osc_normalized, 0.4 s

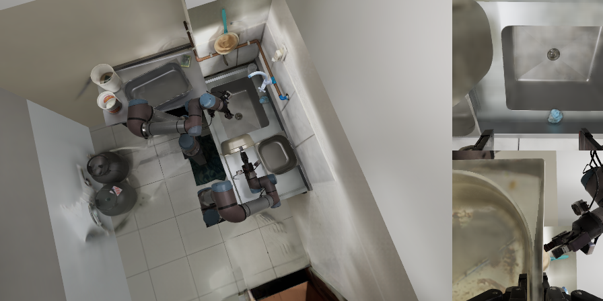R 356 87 292, 0 99 14, 4 -14 99, 16. L 368 349 387, 48 0 -88, 0 100 0, 88. Camera 161 -149 1784, 6 17 -98, 94 -34 0

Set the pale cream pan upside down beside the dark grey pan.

[-0.002, 0.000, -0.006, 0.016, 0.007, -0.008, 1.00, 0.000, 0.000, 0.000, 0.000, 0.000, 0.000, -1.00]
